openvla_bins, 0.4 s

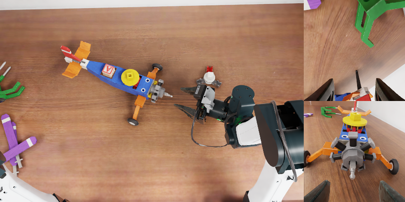R 91 -9 871, -91 -30 30, 38 -90 23, 53. L -460 -21 846, 32 -10 94, -43 -90 5, 45. Camera 904, -1 -36 -93

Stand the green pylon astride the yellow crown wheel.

128 128 128 128 128 128 141 103 134 135 113 127 73 123
